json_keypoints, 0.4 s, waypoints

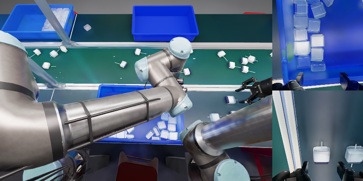R 365 -555 64, 0 42 -91, -100 0 0, 62. L 388 -145 107, -1 -1 -100, 11 99 -1, 75. Camera 74 -7 765, 41 2 -91, 2 -100 -1
{"right": {"points": [365.0, -606.3, 172.2, 406.2, -555.4, 63.6, 323.9, -555.3, 63.6]}, "left": {"points": [388.7, -143.1, 226.9, 392.9, -97.2, 106.2, 382.2, -192.0, 107.5]}}

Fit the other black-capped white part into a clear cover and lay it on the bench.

{"right": {"points": [364.9, -606.2, 172.0, 406.0, -555.2, 63.4, 323.8, -555.1, 63.5]}, "left": {"points": [382.4, -147.4, 220.9, 387.0, -99.4, 101.0, 377.6, -194.8, 100.8]}}
